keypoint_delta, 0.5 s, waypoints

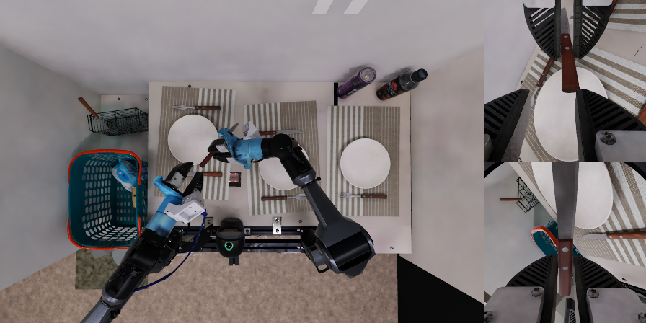R -88 605 41, -81 58 -1, 47 65 -60, 15. L -144 563 -18, 32 57 75, 44 61 -66, 37. Camera 761, 1 100 2, 100 -1 0

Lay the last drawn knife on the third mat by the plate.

R573501506542554486539534516 L450466517464503519443497510
